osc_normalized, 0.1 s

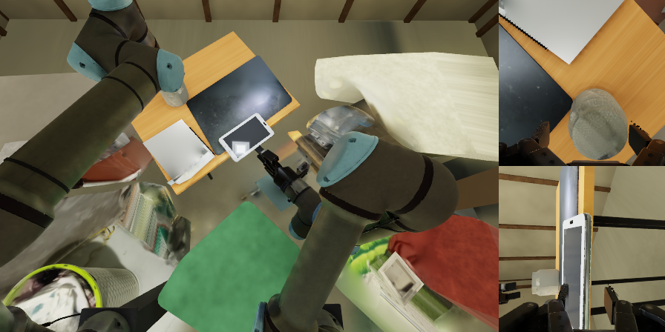R 566 -156 12, 77 59 -26, -20 -16 -97, 42. L 778 158 139, 12 -3 -99, 23 97 -1, 87. Camera 279 -105 759, 31 -1 -95, -1 -100 1

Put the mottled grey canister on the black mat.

[0.000, 0.000, 0.000, 0.000, 0.000, 0.000, 0.05, 0.031, 0.008, -0.073, -0.001, 0.000, -0.025, -0.99]
